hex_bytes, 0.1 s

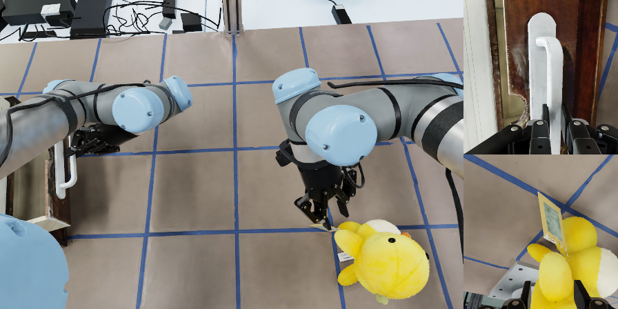R 187 633 140, 35 77 -54, 84 0 54, 46. L -409 624 304, -89 37 -25, 36 93 11, 15. Camera 784, -4 91 42, 100 5 0

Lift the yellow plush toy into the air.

7FA7FF8567AA80D79905B800800800800800800FF8
